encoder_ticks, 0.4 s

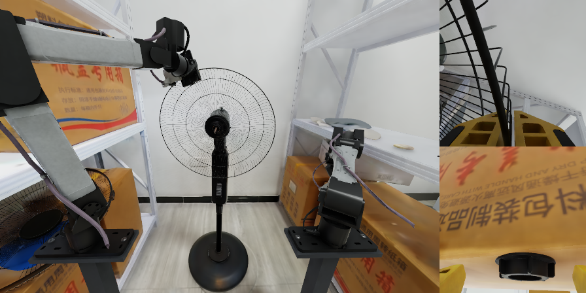R joints -37 165 124 -42 31 -109, 369 -693 615, -22 -47 -85, 93 -36 -5, 80. L joints -43 80 83 -7 -28 -111, 371 71 1195, 97 -25 -6, 14 30 94, 4. Camera -308 -4 1127, 95 -3 -32, -3 -100 2
1628,3922,3456,1568,2403,813,80,1556,2957,2990,1964,1725,782,4

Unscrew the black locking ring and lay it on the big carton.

1653,3866,3419,1555,2414,846,80,1556,2957,2990,1964,1725,782,0
